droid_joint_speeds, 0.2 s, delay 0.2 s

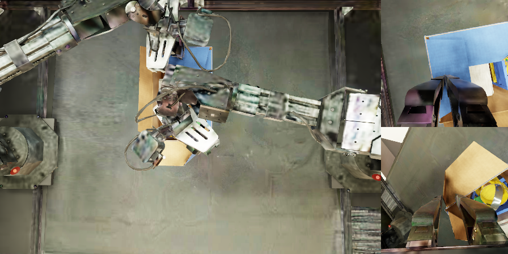R joints -13 30 -31 25 104 -56, 10 -11 186, -46 -16 -87, 59 68 -43, 21. L joints 34 17 -8 -19 64 49, 232 22 179, -7 -40 -92, -98 17 0, 0. Camera -11 -10 848, 10 1 -99, 1 -100 -1

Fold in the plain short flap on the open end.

[0.00, 0.00, 0.00, 0.00, 0.00, 0.00, 0.58, 0.01, -0.02, -0.04, 0.01, 0.05, -0.02, 1.00]
